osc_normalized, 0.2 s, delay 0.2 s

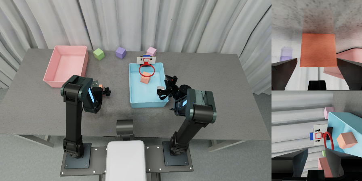R 394 -242 212, 93 30 -21, -22 0 -97, 38. L 419 204 50, 82 14 -56, -17 98 0, 85. Camera -120 -28 993, 49 -3 -87, -3 -100 1

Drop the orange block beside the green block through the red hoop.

[0.000, 0.000, 0.000, 0.000, 0.000, 0.000, 0.10, 0.010, -0.001, -0.030, 0.000, 0.000, 0.000, -1.00]
